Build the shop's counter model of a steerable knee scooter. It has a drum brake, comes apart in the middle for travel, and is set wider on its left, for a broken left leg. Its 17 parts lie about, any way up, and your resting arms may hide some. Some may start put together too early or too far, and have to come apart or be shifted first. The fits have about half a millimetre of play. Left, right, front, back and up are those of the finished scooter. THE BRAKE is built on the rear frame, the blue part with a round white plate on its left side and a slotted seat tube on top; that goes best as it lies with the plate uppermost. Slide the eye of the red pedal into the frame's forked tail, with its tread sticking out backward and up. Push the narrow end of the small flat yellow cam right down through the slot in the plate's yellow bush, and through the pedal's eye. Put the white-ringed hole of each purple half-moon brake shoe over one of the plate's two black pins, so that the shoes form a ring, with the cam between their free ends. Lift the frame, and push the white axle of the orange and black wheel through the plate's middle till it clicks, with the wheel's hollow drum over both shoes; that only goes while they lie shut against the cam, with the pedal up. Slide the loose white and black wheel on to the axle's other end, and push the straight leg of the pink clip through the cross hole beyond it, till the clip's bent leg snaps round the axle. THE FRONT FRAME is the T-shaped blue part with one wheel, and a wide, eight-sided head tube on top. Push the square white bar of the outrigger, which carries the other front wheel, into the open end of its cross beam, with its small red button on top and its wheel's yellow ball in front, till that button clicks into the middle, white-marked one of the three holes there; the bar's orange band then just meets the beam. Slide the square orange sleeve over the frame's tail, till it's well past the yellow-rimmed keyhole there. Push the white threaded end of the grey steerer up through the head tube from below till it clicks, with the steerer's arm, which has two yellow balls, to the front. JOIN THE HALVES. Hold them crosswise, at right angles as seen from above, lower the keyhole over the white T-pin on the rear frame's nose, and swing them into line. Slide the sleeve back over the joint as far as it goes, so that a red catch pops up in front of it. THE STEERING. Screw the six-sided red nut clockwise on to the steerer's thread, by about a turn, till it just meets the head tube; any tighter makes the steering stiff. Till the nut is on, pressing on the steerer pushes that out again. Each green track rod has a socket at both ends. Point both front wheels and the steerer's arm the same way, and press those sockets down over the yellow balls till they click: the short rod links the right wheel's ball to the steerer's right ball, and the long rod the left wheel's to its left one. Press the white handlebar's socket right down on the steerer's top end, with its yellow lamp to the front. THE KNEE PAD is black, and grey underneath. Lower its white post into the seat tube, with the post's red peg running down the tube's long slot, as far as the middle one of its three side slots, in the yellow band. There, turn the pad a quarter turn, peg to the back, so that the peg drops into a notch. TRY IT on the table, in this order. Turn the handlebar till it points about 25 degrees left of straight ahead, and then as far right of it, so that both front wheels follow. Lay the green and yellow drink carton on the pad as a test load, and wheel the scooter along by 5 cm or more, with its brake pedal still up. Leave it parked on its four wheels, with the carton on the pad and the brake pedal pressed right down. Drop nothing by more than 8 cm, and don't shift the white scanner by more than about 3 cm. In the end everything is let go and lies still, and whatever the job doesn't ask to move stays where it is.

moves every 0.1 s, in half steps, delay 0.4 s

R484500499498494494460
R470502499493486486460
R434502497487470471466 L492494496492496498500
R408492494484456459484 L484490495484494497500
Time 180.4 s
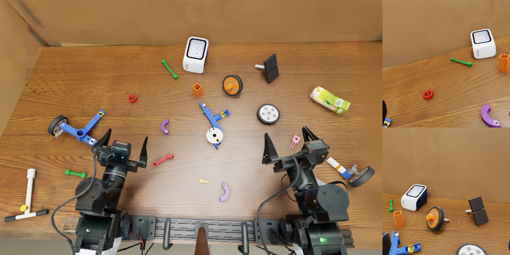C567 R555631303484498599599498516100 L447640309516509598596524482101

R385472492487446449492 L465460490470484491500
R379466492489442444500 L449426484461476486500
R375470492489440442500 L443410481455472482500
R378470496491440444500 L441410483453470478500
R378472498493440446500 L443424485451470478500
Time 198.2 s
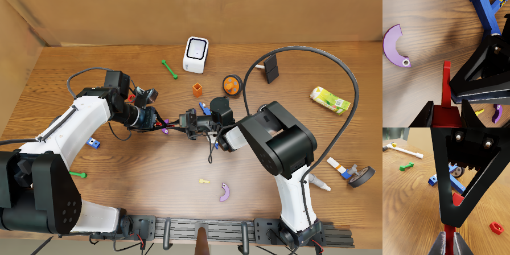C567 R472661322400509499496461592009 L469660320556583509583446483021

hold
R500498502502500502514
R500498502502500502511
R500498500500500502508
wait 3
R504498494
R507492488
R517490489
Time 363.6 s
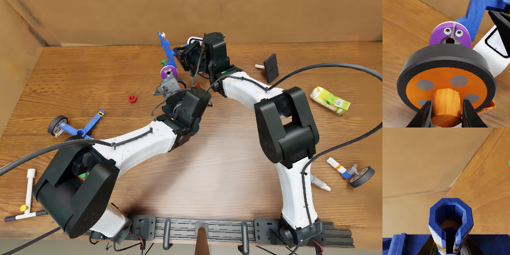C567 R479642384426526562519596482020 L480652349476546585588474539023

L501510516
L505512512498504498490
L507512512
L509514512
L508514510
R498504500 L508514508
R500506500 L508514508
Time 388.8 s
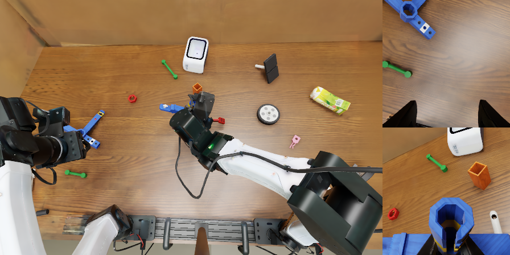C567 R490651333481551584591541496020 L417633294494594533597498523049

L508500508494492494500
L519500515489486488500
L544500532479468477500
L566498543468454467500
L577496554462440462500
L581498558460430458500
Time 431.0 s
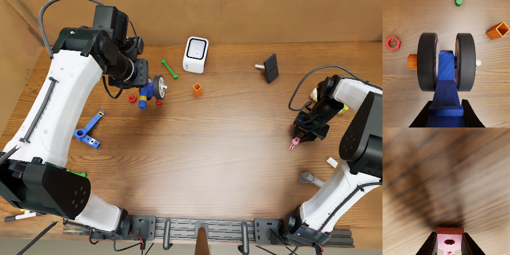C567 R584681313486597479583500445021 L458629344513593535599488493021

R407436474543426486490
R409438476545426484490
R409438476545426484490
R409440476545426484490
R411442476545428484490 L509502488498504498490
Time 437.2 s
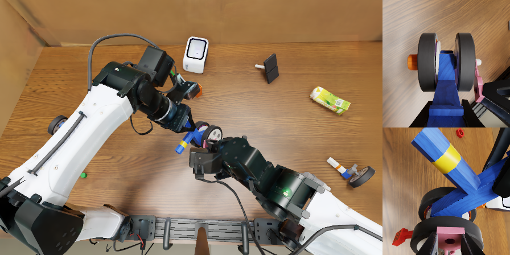C567 R504639298449561561508433574021 L493634308552586496573454449021

R535528516502512490490 L500490494
R539532518499512488490 L500490492
R543536522499512486490 L502490492
R547540524499514484490 L502490494
R551546526499516482490 L504490494
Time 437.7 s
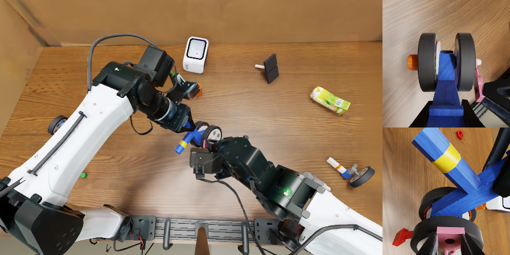C567 R504639298447560560508433574021 L493634308551586497573455449021

R551544524499518480490 L504490494
R551544524499520480490 L504490492500504494490
R545538520499520480490 L504492494500504496490
R539536518499518482490 L506494494
R535532518499518484490 L506494496
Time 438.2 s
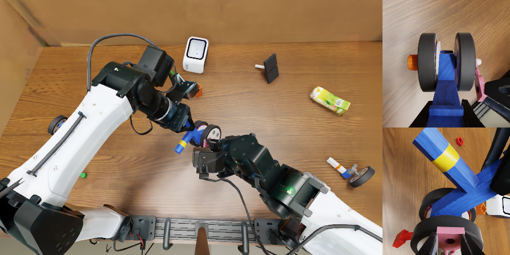C567 R505639298443558558508434574021 L493634308550586498574455450021

R533528516499516486490 L506496498
R529524515499514486490 L506496498
R523520513501512488490 L506498500
R523520513501512488490 L506498500
R523520513499512488490 L506498498
R523520513499512488490 L506498498
R523520513501512488490 L506498498
R523520513501512488490 L504498498
R523520513501512488490 L506498498
R523520513499512488490 L506498500
R523520513499512488490 L506498500
R523520513502512490490 L506498498
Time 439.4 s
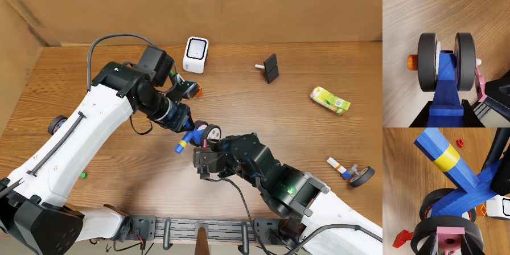C567 R505639298442558558507433574021 L493634308550586498574455449021

R527522515501516486490 L504496498
R531526517499518482490 L504494494
R535528518501522478490 L504492492
R537530520501524476490 L504490490
R539528524501528476490 L502488490
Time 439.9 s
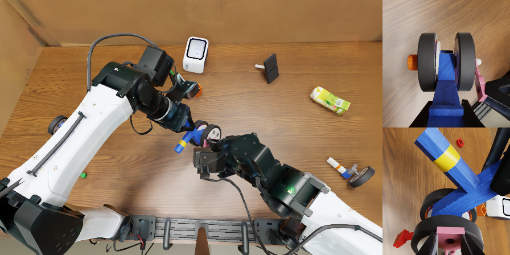C567 R505639298442558558507433574021 L493634308551586498573456449021

R543528526501530474490 L501488488498502496490
R547532528501528478490 L499488488
R552536532499526480490 L499488488
R558540533499526480490 L499488488
R564546533499526480490 L499488488
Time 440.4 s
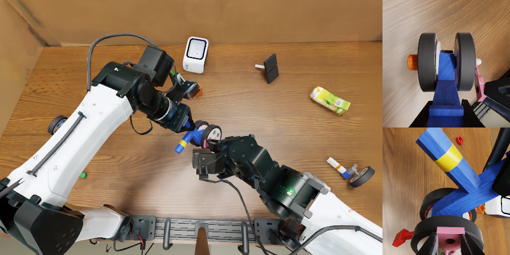C567 R505639298445559559506432573021 L493634308551586497573455449021

R568550535499526478490 L501488488
R572556537499528476490 L501488488
R572556535495526482490 L501488488
R572554533490526490490 L499488486
R570556531495530478490 L501488484
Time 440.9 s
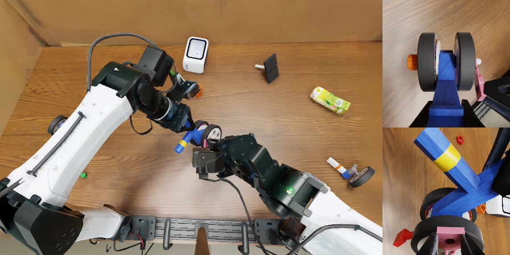C567 R505639299443558558507433574021 L493634308551586498573455448021

R566558531502534464490 L501488484
R566560531510536451490 L499488484
R564558533513538445490 L499488484
R566554535504540456490 L501488484
R570550537494542466490 L501488486496502494490
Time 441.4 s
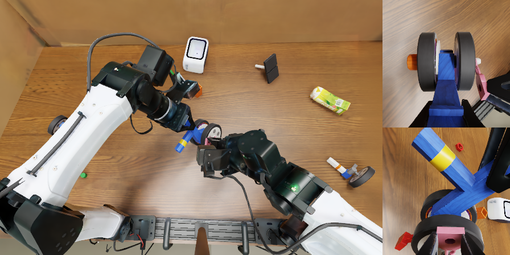C567 R505638299439556556509435575021 L493634309551586498573456448021

R570546537489544475490 L503486484496502494490
R570546537485544479490 L501486484496502494490
R570548535495534480490 L501488486
R572550533503524482490 L501488486
R571554529511516479490 L503488484498502496490
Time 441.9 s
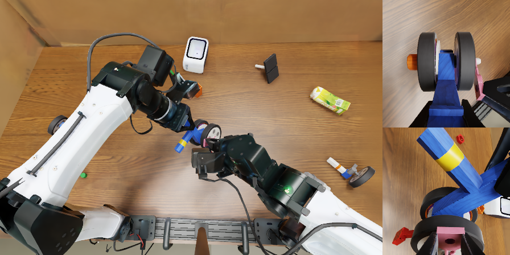C567 R505639299445560559505432573021 L493634309551586498573456448021

R571556527515510477490 L503488484496502496490
R569556527505518476490 L501488484496502496490
R567554529493528478490 L501488482496502496490
R566554533487536477490 L501488482496502496490
R564550535485540477490 L501488482496502496490
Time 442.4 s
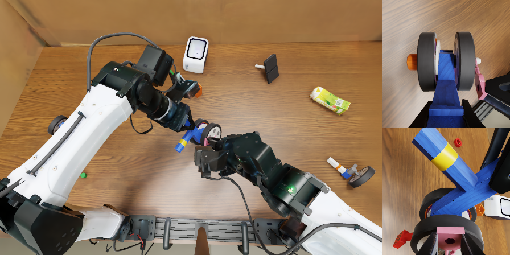C567 R505639299440554558507431572021 L493634309551586499573456448021

R562550535491542472490 L501488482496502496490
R562552535496542466490 L499488482
R564554533500542462490 L499488484
R564552533504540458490 L501488484
R566550533498538468490 L501488484
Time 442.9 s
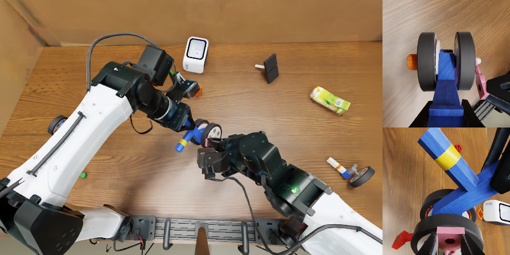C567 R506639299438555556506432573021 L493634309551586499573456448021

R568548533495534476490 L501488484
R566548533493534478490 L501488484
R566548533495534478490 L501488484
R557540527495530480490 L501490486
R549534524495526482490 L501492488
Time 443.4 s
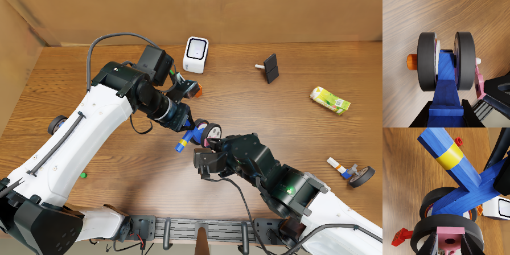C567 R505639299443557559505431572021 L493634309551586499573456448021

R543530522495524486490 L502494490
R543530522497524486490 L502494490
R539526520497522486490 L504496490496500498490
R535526518495522488490 L504496492
R531524517495520488490 L502498494
R527520515496518490490 L504498494
R523516513496516492490 L504500496
R521516513496516492490 L504500496
R523518513496516490490 L504500496
R523518513496514490490 L504500496
R523518513496514490490 L504500496
R523518513496514490490 L504500496
R523518513496516490490 L504500496
R523516515496516490490 L502498496
R523516515496516492490 L502498498
R523516515498516492490 L502498498
R529522517497520486490 L502494494
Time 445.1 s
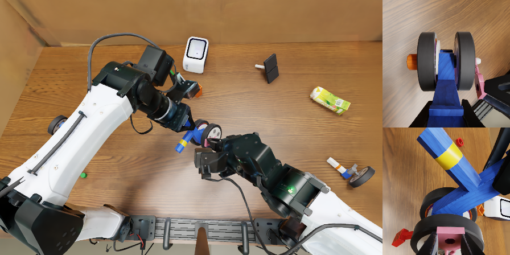C567 R505639299442557558505432573021 L493634309551586498573455448021

R535528520497524482490 L502492492
R541534524497528478490 L501488488
R549534530499534476490 L501486488500502496490
R554536531499536474490 L499484486
R558540535499538472490 L499480484500504496490
R564544537499536474490 L499482484500504496490
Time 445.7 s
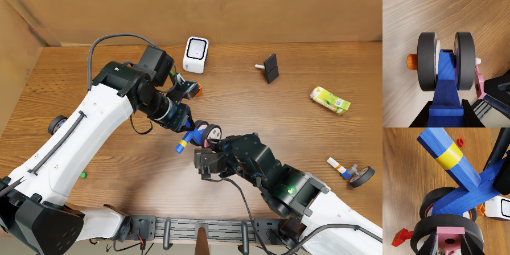C567 R505639299443558558505432573021 L493634308551586497573455449021

R568548539501536474490 L499480486502504494490
R574550540501536474490 L501480486502504494490
R580558542499536474490 L501480486502504494490
R584562544499536474490 L501480486502504494490
R588566544499536472490 L501482484502504496490
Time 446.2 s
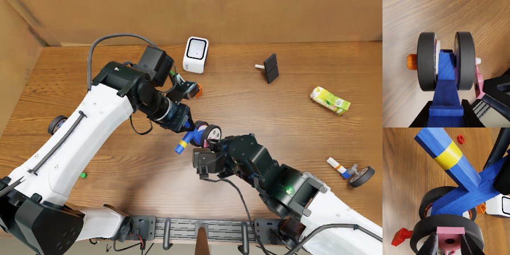C567 R505639299444559558506432573021 L493634308551586497573454450021

R588566540493534476490 L501480482500504494490
R586566538489532485490 L501480480500506494490
R584566538495536472490 L503480480500506494490
R584568536502540458490 L503480480500506494490
R582566538509544447490 L503480480500506494490
R582566538513546439490 L501480480500506494490
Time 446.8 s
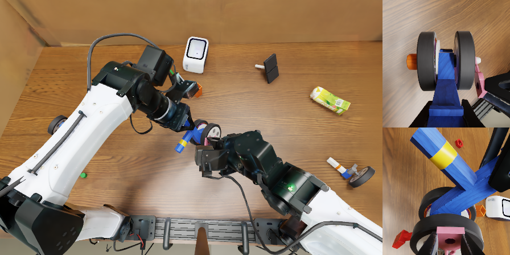C567 R506639300439556556508434575021 L493634309551586498574455450021

R582562540506548450490 L503480482500506494490
R568540535498542468490 L504480492506506494490
R570538535491544476490 L504480490504504494490
R568538535487544481490 L504480490504504494490
R568540533497534482490 L502480490504504494490
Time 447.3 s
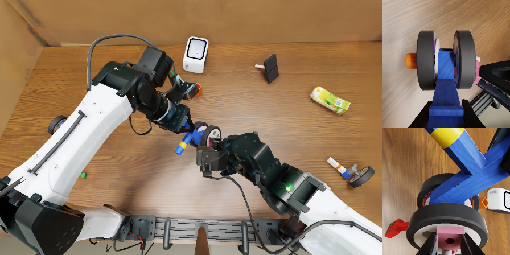C567 R507642300448560560505431573021 L492634307551586496574454451021

R568542533505524482490 L502480490504504496490
R569546529513514479490 L502482490504504496490
R567548527517508477490 L501482488504504496490
R565548527507516478490 L501482488504504496490
R565548527495526478490 L501482488504504496490
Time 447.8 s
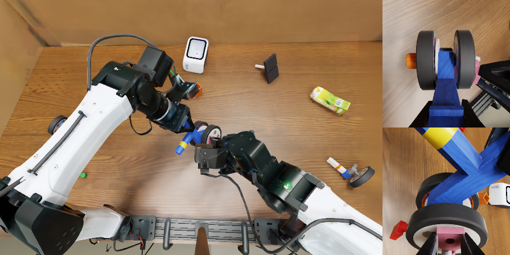C567 R508642301448561560509434575021 L493634308551586496573454450021

R563546529487534479490 L501482486502504496490
R561544529487538479490 L501482486504504496490
R562544531491538472490 L499482488504504496490
R560544531496538468490 L499484488504504496490
R559544529502538462490 L499484488504504496490
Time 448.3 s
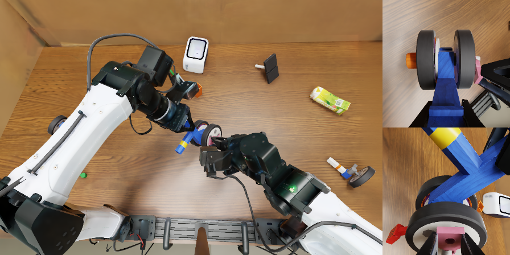C567 R508642301442556559507431572021 L493634308552586496573453450021

R562544531506538460490 L499484488504504496490
R564544531500534468490 L499482488504504496490
R564542531497532478490 L499482486504504496490
R563542529495532480490 L501482486504504496490
R563544529495532478490 L501482486504504496490
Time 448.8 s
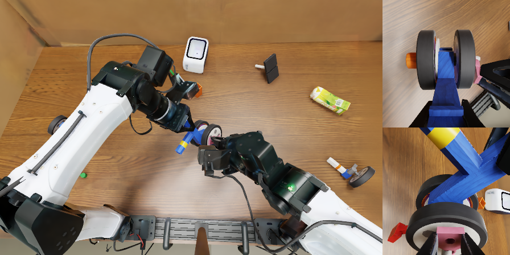C567 R508642301446559561506431572021 L493634308552586496573454450021

R551532524497526482490 L502486490504504496490
R539524518497522486490 L502488494
R533516514497518488490 L502490496504502498490
R533516514497518488490 L502490496
R525514513498516490490 L502492498
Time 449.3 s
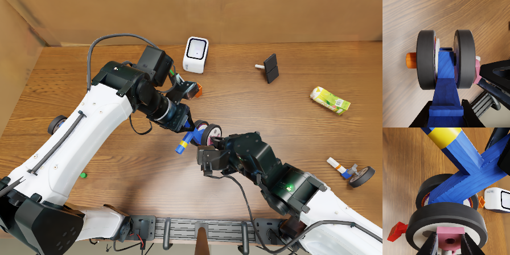C567 R508642301446559560507431572021 L493634308552586496573454450021

R521512511498514492490 L502494498
R516510509498512494490 L502496500
R512508507498510494490 L502496502
R508504506498508496490 L502498502
R504500504498506496490 L502498504504502500490
R502498502498504498490 L502500504
L502500504
L502500504
L502500506
L502500504
hold
R500500504
R500500504
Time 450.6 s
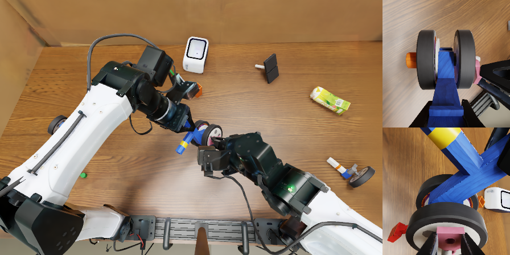C567 R508641301446559560506432573021 L493634308552585496573453450021

R500500504
hold
hold
hold
hold
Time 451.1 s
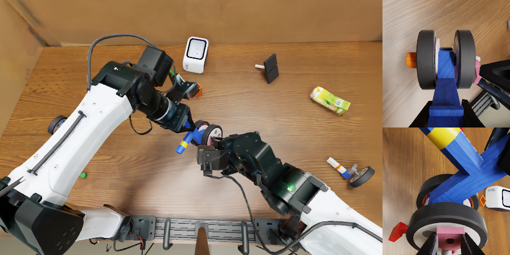C567 R508642301447560560507432573021 L493634308552585496573453450021

hold
hold
R500500500500500500527
R500500500500500500527
R502504498498500500519
R498502492496496502500 L490504508502496506490
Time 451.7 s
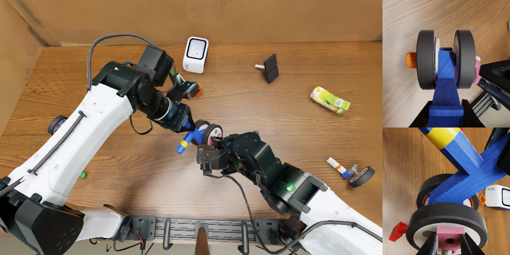C567 R508642301448560561507432573021 L493634308552585496573454449021

R501494484496494502500 L490504508502496506490
R505486480498494504500 L492504508502496506490
R509464474502494508500 L492504508502496506490
R511448469504494510500 L492502508502496504490
R507444472507494512500 L492502506502496504490
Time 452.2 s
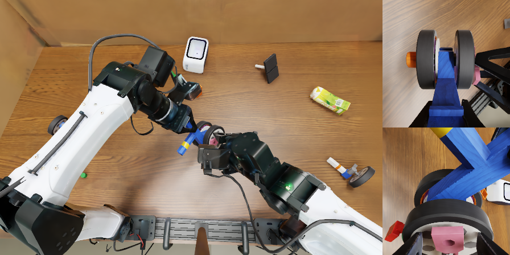C567 R511644301452564560506434575047 L494633307553584495571452448021

R499442480509494514500 L494502506
R491454488507494514500 L496500504
R488466493505494512500
R486474495502494510500
R486476493502494510500
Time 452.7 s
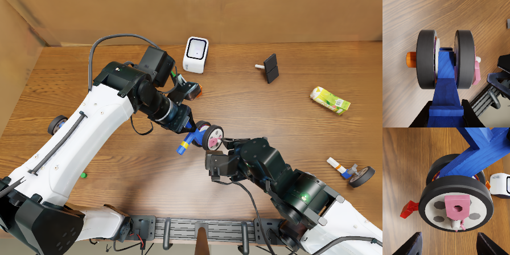C567 R516640296453563561506433574047 L493634307552585496572454448021

R486476493502494510500
R486476493502494510500
R486478495502494508500
R488486495500494506500
R490494494498494504500
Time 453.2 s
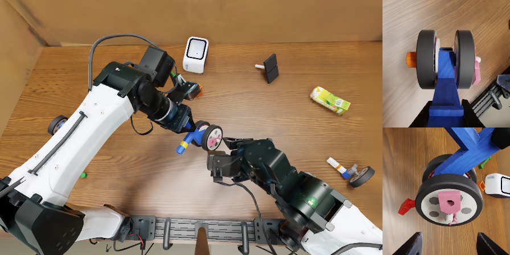C567 R516639296452562562507433573047 L493634307551586496573454449021

R492498494
R496498496
hold
hold
hold
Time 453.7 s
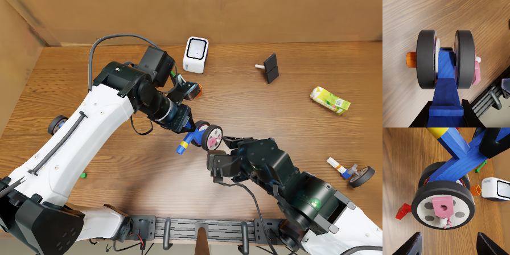C567 R514636296449560562508432573047 L493634307551586496573454449021

hold
hold
R506502496505496488487 L502502504494496496490
R512504489511492477487 L502506508486494493490
R517508485520486461493 L503516520467486486490
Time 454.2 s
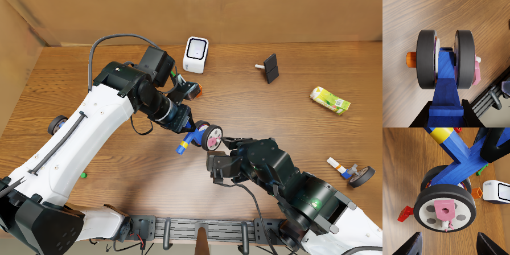C567 R514636295448560561508433573047 L493634307551586496573454449021

R523510489528482451500 L505526530449480478490
R516518507526486457500 L510542534431474473490
R507522524520492467500 L514544533424472470490
R505522524513498477500 L518536533422472466490
R509524514507500484500 L520530535424470462490
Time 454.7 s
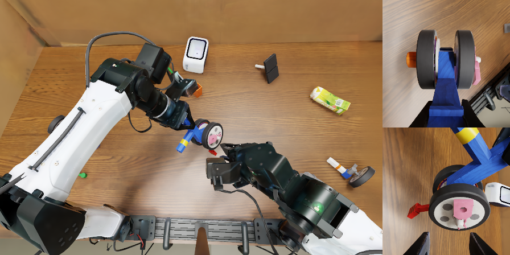C567 R515637291451564559493429570035 L493634310556583491573446458021

R510518508505500488500 L522528533426468460490
R510514504504502492500 L524528531426468462490
R510516504502502492500 L538524504438474467490
R510516504502502492500 L553524483451478472490
R508516502502502492500 L568524449463484480490
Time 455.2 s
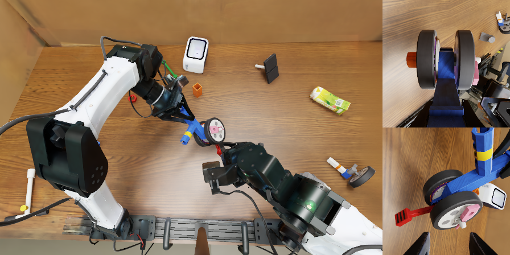C567 R514638294455564563482425564035 L493643318572563470567426502021

R508516500500502494500 L578528416465490488490
R506518498 L568510413470494491490
R504514498 L547490428470494493490
R500508498 L522488455474494495490
L509494470478496497490
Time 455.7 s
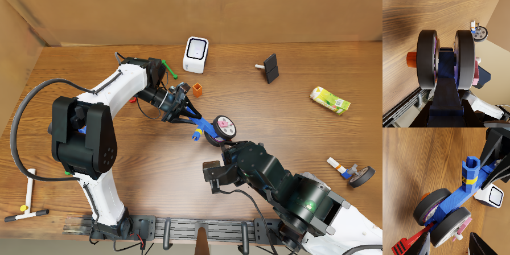C567 R515638295458564564481424563035 L503651316582547468555420524021

L503498478482498497490
L503498478486500495490
L503498478488500495490
L503498478488500493490
L503496482490500494490
